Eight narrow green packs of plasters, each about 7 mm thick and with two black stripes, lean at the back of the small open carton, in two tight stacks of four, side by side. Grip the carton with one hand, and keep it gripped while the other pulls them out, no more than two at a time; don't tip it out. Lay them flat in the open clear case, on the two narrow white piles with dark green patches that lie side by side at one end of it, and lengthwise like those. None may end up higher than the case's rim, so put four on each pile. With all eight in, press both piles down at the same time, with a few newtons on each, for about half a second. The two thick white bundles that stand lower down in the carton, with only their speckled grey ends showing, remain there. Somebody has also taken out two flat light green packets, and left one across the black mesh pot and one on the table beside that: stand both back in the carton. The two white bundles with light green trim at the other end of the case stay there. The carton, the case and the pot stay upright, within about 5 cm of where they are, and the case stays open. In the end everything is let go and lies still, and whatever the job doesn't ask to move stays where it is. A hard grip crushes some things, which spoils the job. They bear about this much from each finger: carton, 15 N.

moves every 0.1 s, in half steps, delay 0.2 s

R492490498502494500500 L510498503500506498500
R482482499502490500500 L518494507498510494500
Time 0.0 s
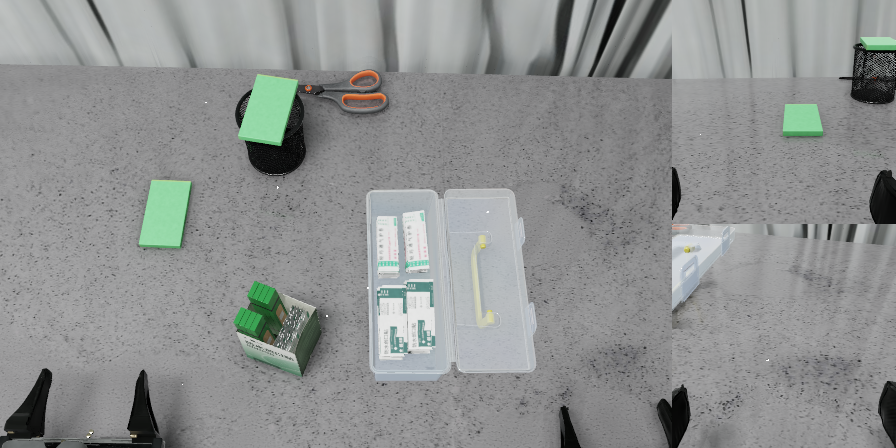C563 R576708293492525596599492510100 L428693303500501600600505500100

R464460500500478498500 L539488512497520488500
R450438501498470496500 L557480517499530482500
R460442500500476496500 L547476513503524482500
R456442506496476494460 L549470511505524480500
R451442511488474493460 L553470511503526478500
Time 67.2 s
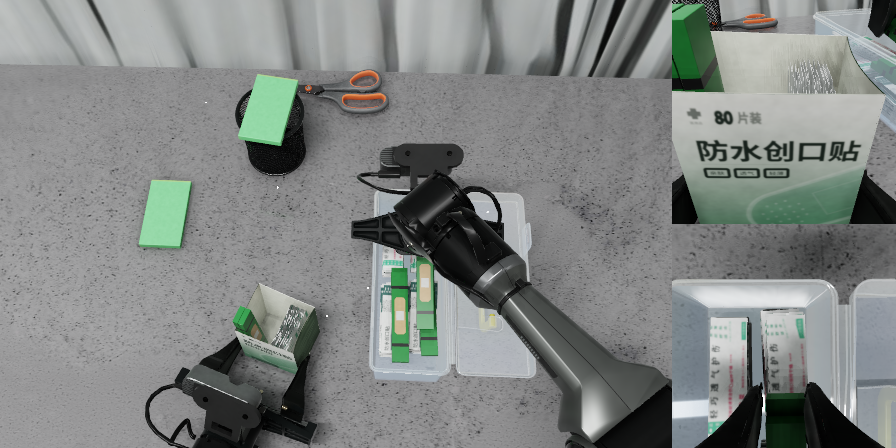C563 R525703344502592538600498498020 L478706315537521591592502462076

R491490440499500512500
R489490447499500512500
R488490459501500512500
R488488473501500510500
R491488482501500510500
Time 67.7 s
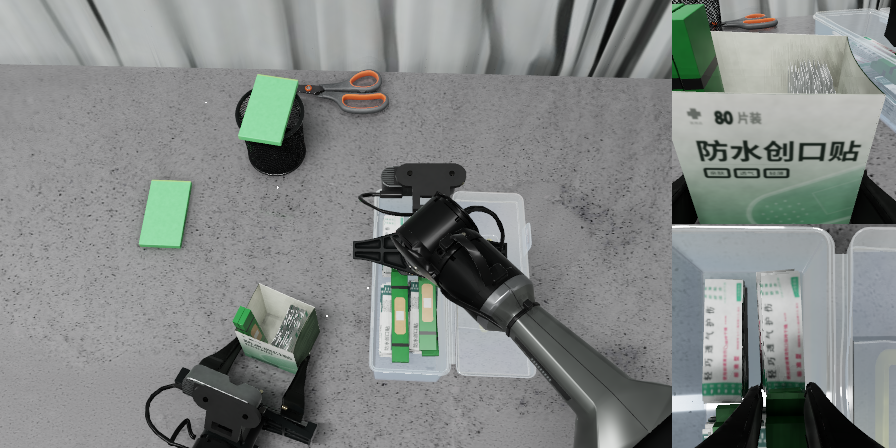C563 R526703337502593537600498498020 L478706315537521591592502462076

R491488486501502510500
R493488486501502510500
R493488486499502510514
R491488486499500510500
R491490488498500508496
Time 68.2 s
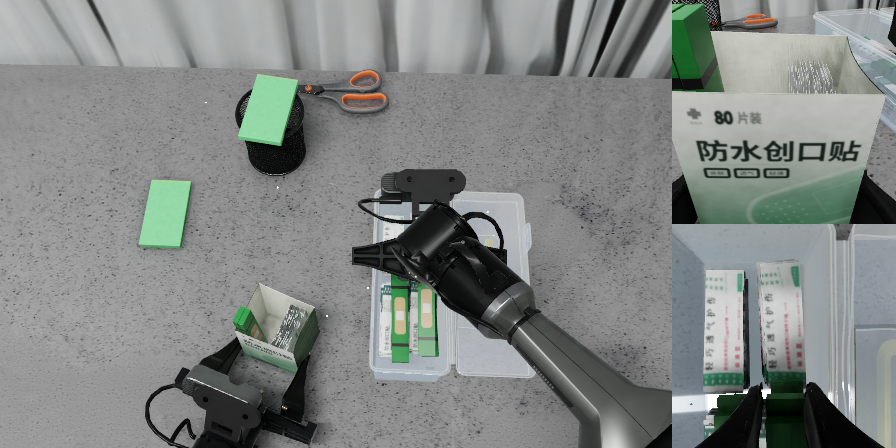C563 R526703336502592538600499498025 L478706315537521591592502462076

R494496492498500506495
R496500494498500504495
hold
hold
hold
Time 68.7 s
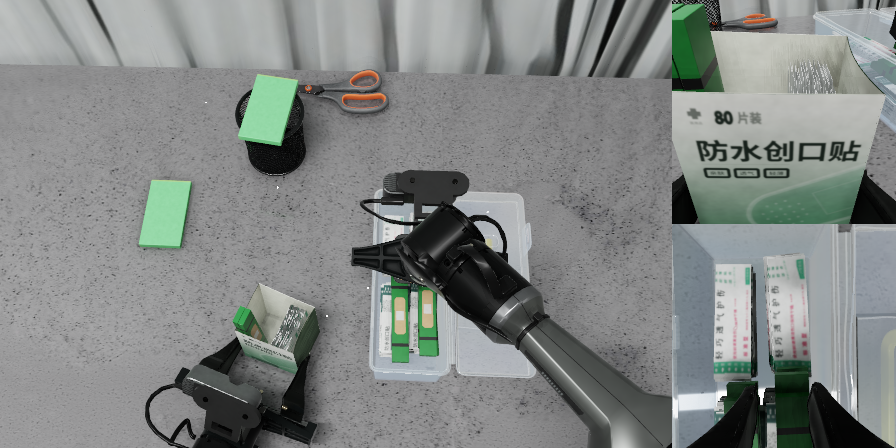C563 R525702335499593538600502498024 L478706315537521591592502462076

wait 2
R500486500504500500500
R500474498506500500500
R498444494516498499500
R495420490524496499500
R481420487528488500500
R469434488528480502500
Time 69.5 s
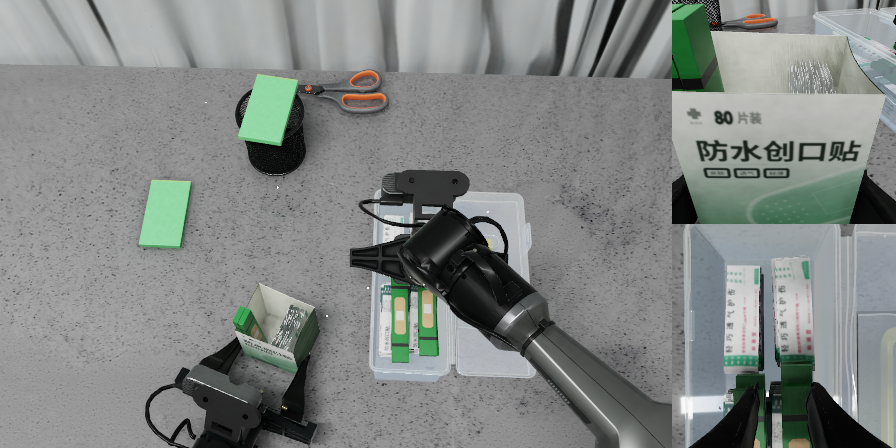C563 R523696333497590543600503501024 L478706315537521591592502462076

R453458489524470505500
R443476489520462505500
R437486489518456505500
R433488490518454507500
R427486488519454509500
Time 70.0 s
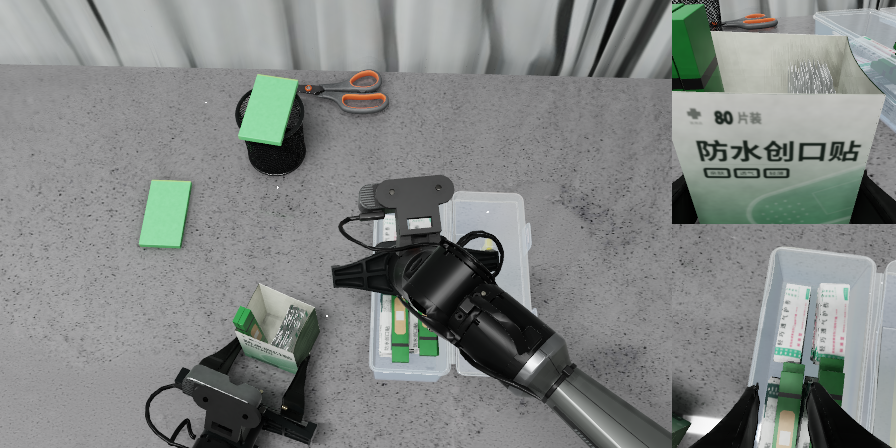C563 R515687330483583554597506522024 L478706315537521591592502462076

R425484486519454511500
R423484486521454511500
R423482486521454511500
R421480486519454513500
R421478484519454515500
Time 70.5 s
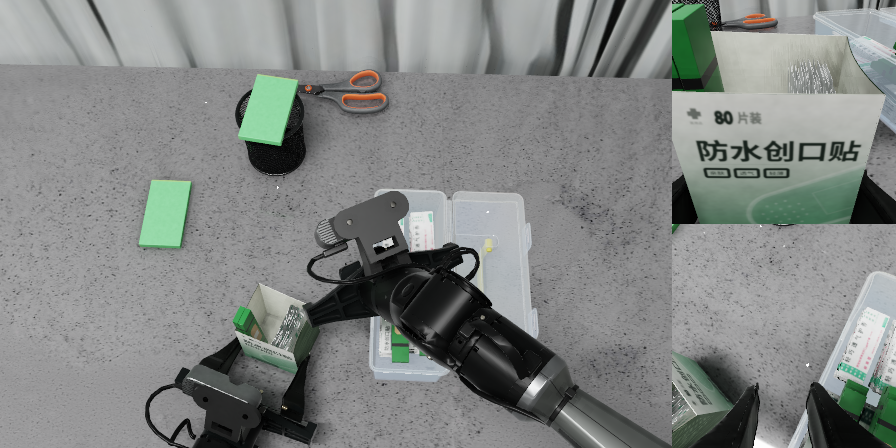C563 R504686328465577553587506549024 L478706315537521591592502462076

R421478484519454515500
R419478482519454515500
R419476484519454517500
R417478484519454517500
R417484486517458517500
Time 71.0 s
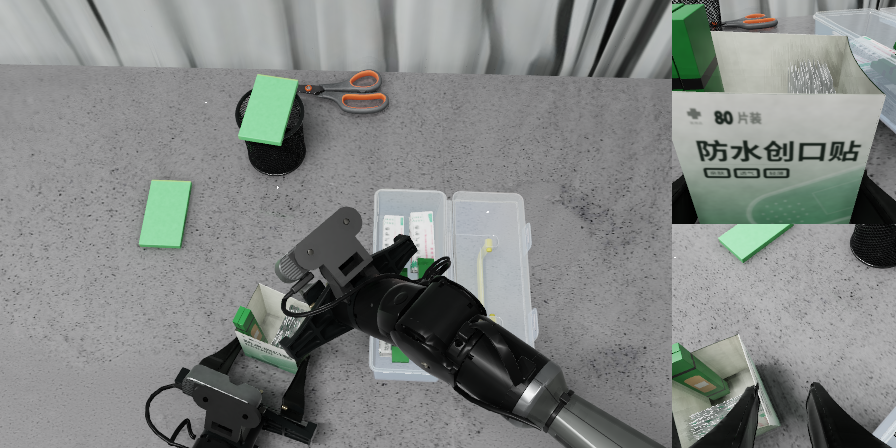C563 R490684324443569544563503577024 L478706315537521591592502462076

R423486488515464515500
R438482495511474515500
R448482497507482516500
R456484498505490516500
R460488498503494514500
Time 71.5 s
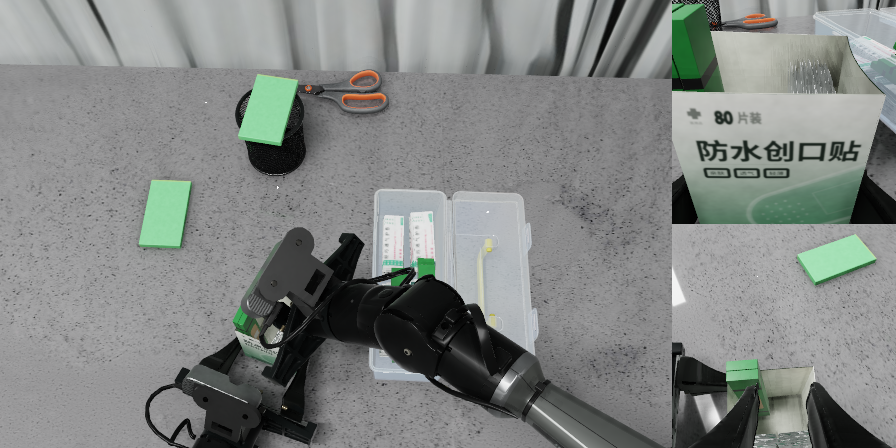C563 R478686320430565531540499592024 L478706315537521591592502462076

R462488500503496514500
R466488500501498514500
R470486502501500514500
R472488502499502512500
R472492502499502512500
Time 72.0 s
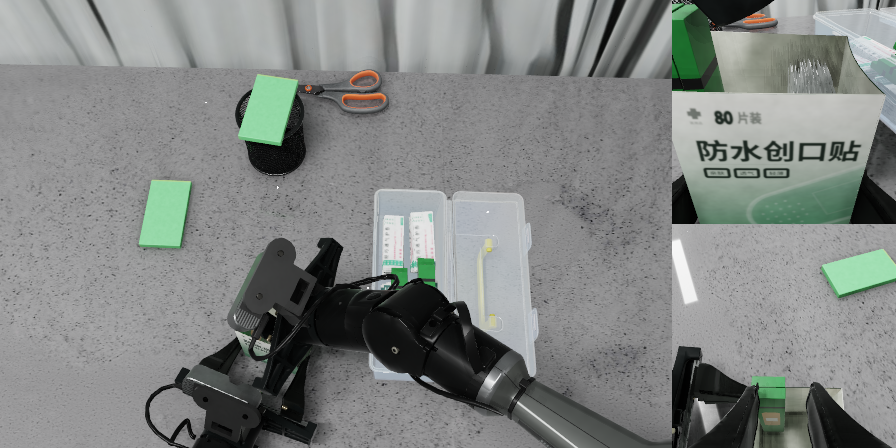C563 R474687318427563527534498594024 L478706315537521591592502462076

R474492501499502512500
R478488505499504512500
R482486505499504512500
R486486507499506510500
R486486507499506510500
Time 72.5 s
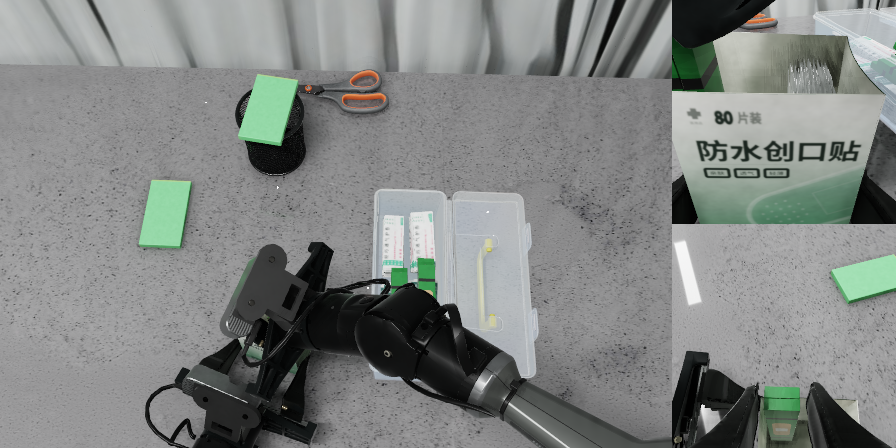C563 R472688318427563526532498595024 L478706315537521591592502462076

R486488507497506510500
R486486509497506510500
R488488507499504510500
R492488504498504508500
R494488504
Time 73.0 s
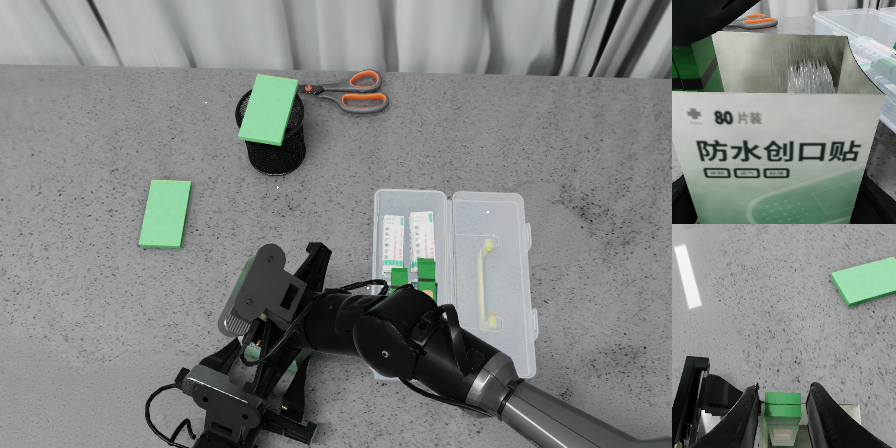C563 R471688318426561527533499594024 L478706315537521591592502462076

R498494502
R498496500
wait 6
R498500498
R498500498500500500505
R498500498500500500505
R500508500
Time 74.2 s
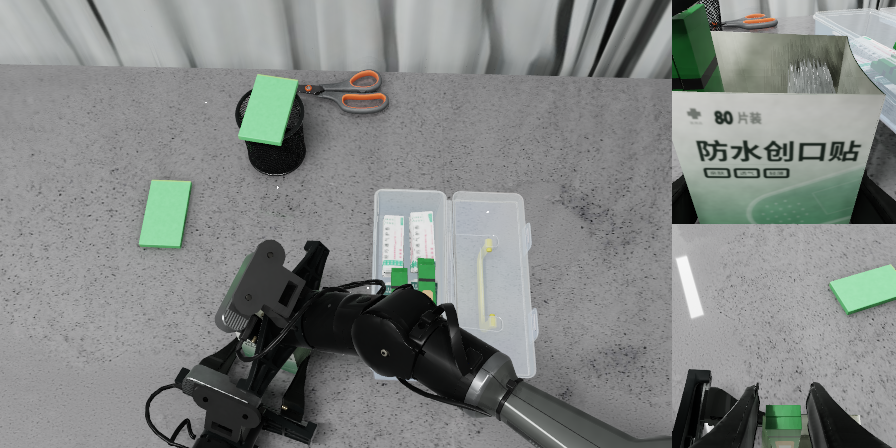C563 R470687318424559527535501594024 L478706315537521591592502462076

R500512500
R500522500
R502532498
R504534498
R504530496
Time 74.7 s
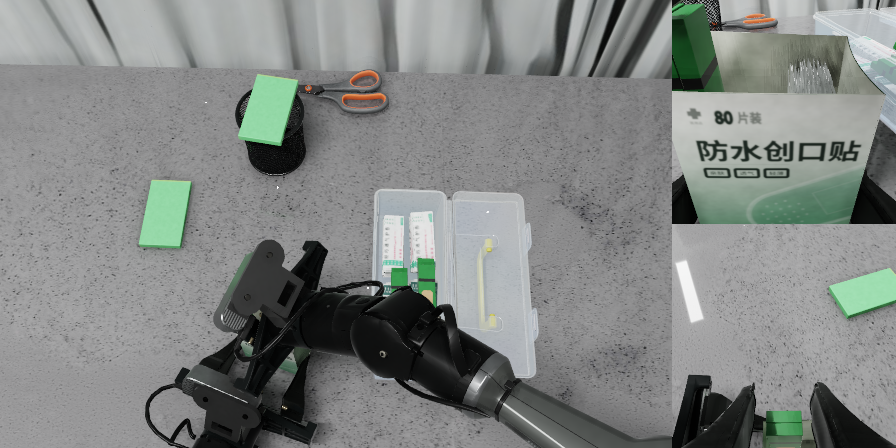C563 R469687319424558528535501594028 L478706315537521591592502462076

R504520496
R504514496
R504512496
R504512496
R504514496500498496495
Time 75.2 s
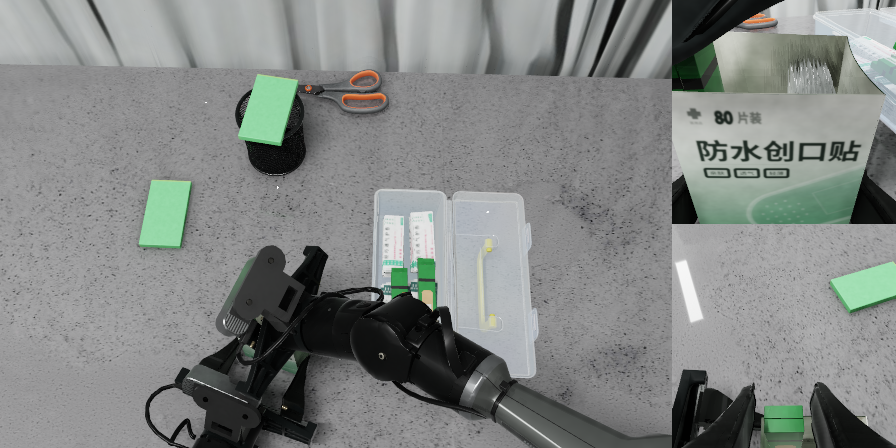C563 R469690319424558528535501594028 L478706315537521591592502462076

R504510496500498496495
R502508498500498498490
R500504498500498498490
R500504498500498500490
R502502500500500500490
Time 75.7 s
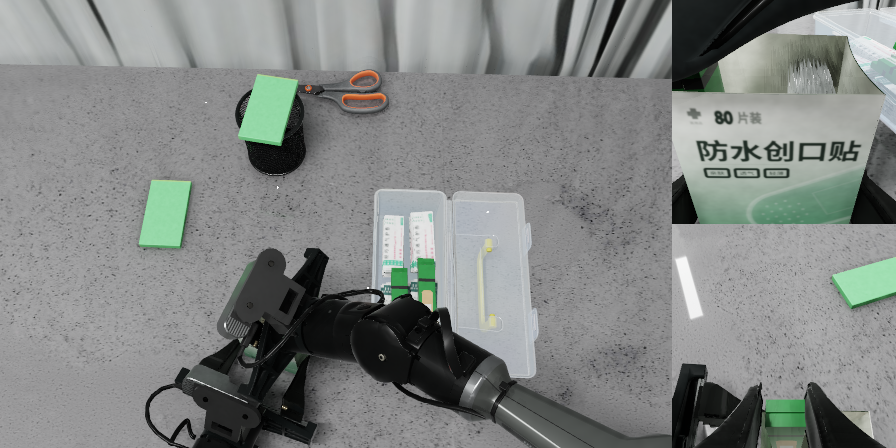C563 R470691318424559528535501594020 L478706315537521591592502462076

R502502500500500500495
R502502500498502500495
R502492500498500500495
R502482500498500500505
R502448498
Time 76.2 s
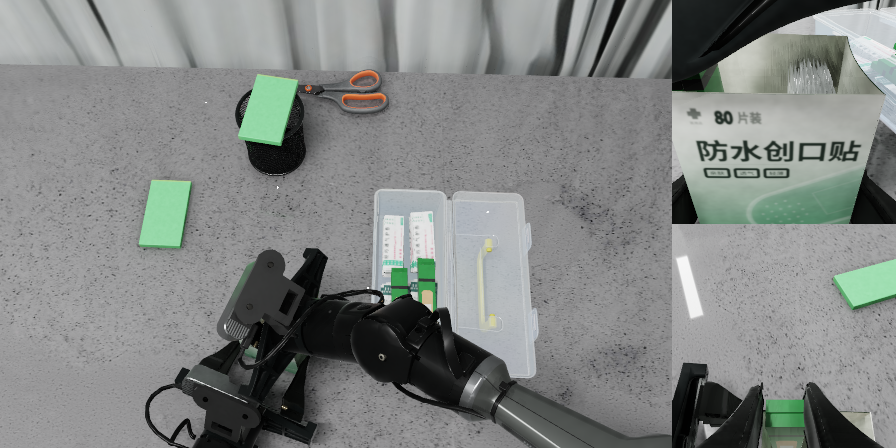C563 R470691318424559527534500594019 L478706315537521591593502462076

R500414496
R506378498
R512358497502504502500
R536368496502514502500
R558386499502524500500
